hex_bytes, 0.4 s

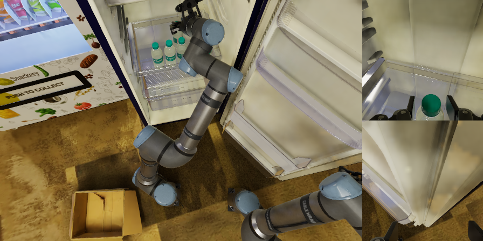R 528 763 66, 5 87 49, 99 0 -10, 87. L -49 792 700, -41 60 69, 87 5 48, 43. Camera 1490, -4 95 30, 100 5 0

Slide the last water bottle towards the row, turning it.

8008008008008008000037FA7FF80E800800800832
